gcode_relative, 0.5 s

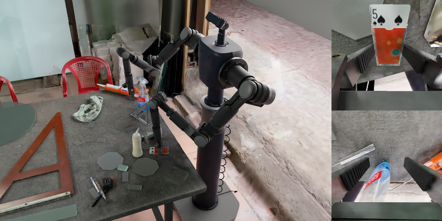R 445 -405 106, -7 2 -100, -1 -100 -2, 74. L 414 138 49, -11 3 -99, -35 -94 2, 58. Camera 866 1474 1302, -28 -78 -56, -94 34 0

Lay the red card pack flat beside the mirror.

T2 G91 G1 X-0.6 Y-52.8 Z-22.8 A1.2 B1.3 C2.8 S48.2
